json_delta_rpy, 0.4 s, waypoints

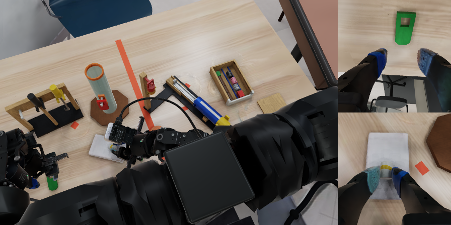R 243 117 31, 43 64 -64, 82 -57 -1, 15. L 214 307 43, -17 2 -99, 2 -100 -3, 38. Camera -46 67 798, 39 -16 -91, -37 -93 0

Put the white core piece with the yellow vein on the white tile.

{"right": {"position": {"x": 0.0, "y": 0.1, "z": -2.3}, "rotation": {"roll": 0.0, "pitch": 0.0, "yaw": -0.1}, "grip": 0.00}, "left": {"position": {"x": 0.1, "y": 0.1, "z": -0.1}, "grip": 0.41}}
